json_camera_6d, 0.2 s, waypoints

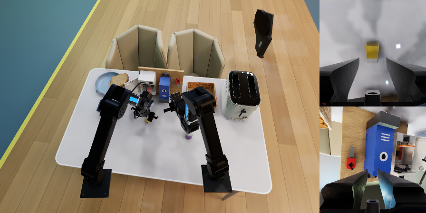R 85 -46 1118, -26 -61 75, -95 32 -8, 19. L -86 71 1192, 10 40 91, -90 -36 26, 47. Camera 1101, -3 -53 -84
{"right": {"position": [0.085, -0.046, 1.118], "rotation": [0.188, 0.727, 0.660, -0.946, 0.315, -0.077], "gripper": 0.019}, "left": {"position": [-0.086, 0.071, 1.192], "rotation": [-0.430, 0.845, -0.318, -0.897, -0.360, 0.256], "gripper": 0.047}}

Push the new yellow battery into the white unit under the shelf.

{"right": {"position": [0.085, -0.047, 1.118], "rotation": [0.188, 0.727, 0.661, -0.946, 0.315, -0.077], "gripper": 0.020}, "left": {"position": [-0.086, 0.070, 1.189], "rotation": [-0.403, 0.905, -0.133, -0.897, -0.362, 0.253], "gripper": 0.048}}
